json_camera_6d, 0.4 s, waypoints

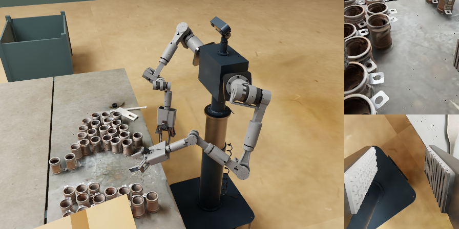R -41 149 1830, -7 92 39, -95 -18 25, 41. L -196 237 1574, -89 38 27, 1 -57 82, 81. Base. Camera 1260, 0 -83 -56
{"right": {"position": [-0.041, 0.149, 1.830], "rotation": [-0.303, 0.354, -0.885, -0.950, -0.184, 0.252], "gripper": 0.041}, "left": {"position": [-0.196, 0.237, 1.574], "rotation": [-0.465, -0.729, -0.502, 0.011, -0.572, 0.820], "gripper": 0.081}, "base": [0.000, 0.000, 0.000]}

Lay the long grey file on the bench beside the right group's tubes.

{"right": {"position": [-0.042, 0.149, 1.830], "rotation": [-0.303, 0.352, -0.886, -0.950, -0.184, 0.252], "gripper": 0.041}, "left": {"position": [-0.196, 0.237, 1.574], "rotation": [-0.464, -0.728, -0.504, 0.011, -0.574, 0.819], "gripper": 0.081}, "base": [0.020, 0.000, 0.001]}
